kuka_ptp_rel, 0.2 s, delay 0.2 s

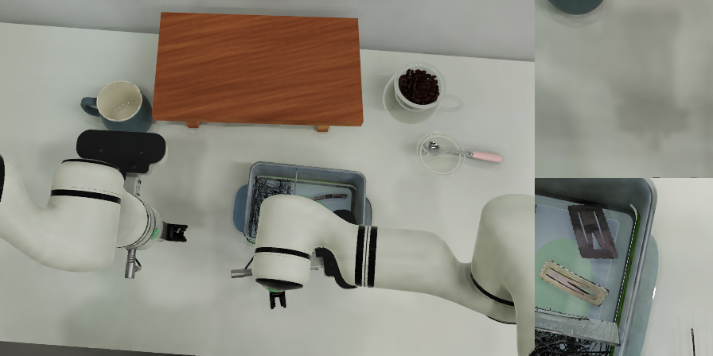R joints 64 117 -147 -75 53 77 167, 223 -26 41, -1 0 -100, -100 -10 1, 1. L joints -81 -75 -2 -102 -74 46 88, 286 142 127, 11 -1 -99, -5 -100 1, 24. Camera 149 2 851, 30 -2 -95, -1 -100 2

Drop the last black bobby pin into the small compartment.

R: PTP_REL {A1 1.63, A2 -2.06, A3 1.14, A4 -0.79, A5 2.33, A6 0.76, A7 -0.53}
R: GRIP(0.0)
